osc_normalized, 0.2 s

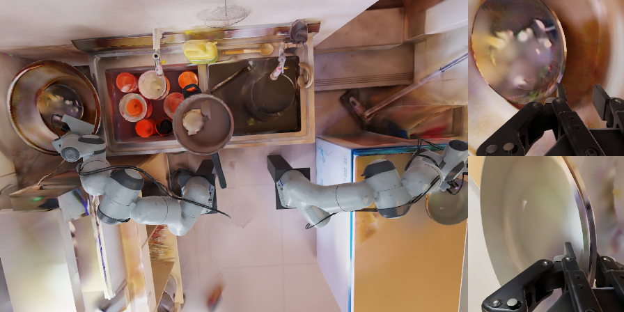R -22 -1004 165, -72 -30 -63, 58 25 -78, 17. L 388 868 71, 28 36 -89, -49 -74 -46, 34. Camera 453 31 1525, -18 1 -98, -7 -100 0

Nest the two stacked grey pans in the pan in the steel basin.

[0.115, 0.140, 0.069, 0.096, -0.052, 0.164, 1.00, 0.016, -0.172, 0.099, -0.014, 0.048, -0.117, 0.22]
